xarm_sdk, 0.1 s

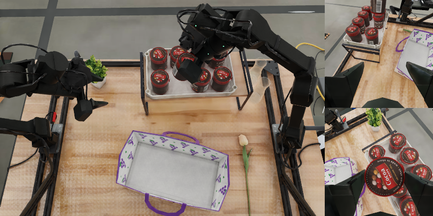R 160 -63 335, 17 49 -85, 89 -45 -8, 65. L 74 199 305, 21 -73 -65, -96 -27 0, 81. Camera -301 1 1025, 41 1 -91, 1 -100 -1
right.set_servo_cartesian([159.9, -62.9, 334.6, -174.9, -31.0, 60.5])
right.set_gripper_position(678)
left.set_servo_cartesian([74.2, 199.1, 305.5, 179.8, -49.3, -73.9])
left.set_gripper_position(841)

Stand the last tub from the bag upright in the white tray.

right.set_servo_cartesian([174.5, -55.8, 316.0, -181.0, -29.6, 73.0])
right.set_gripper_position(547)
left.set_servo_cartesian([74.1, 199.3, 305.6, 179.8, -49.3, -73.9])
left.set_gripper_position(846)
